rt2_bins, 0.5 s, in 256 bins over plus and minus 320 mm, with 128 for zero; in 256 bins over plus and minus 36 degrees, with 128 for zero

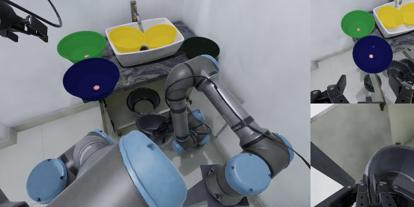R 347 -37 587, -6 83 -55, 91 -18 -36, 16. L 374 369 1237, 49 1 -87, 0 -100 -1, 87. Camera -108 4 1555, 58 -4 -82, -4 -100 3

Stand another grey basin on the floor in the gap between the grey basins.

0 131 124 84 124 107 150 255 128 128 128 128 128 128 0
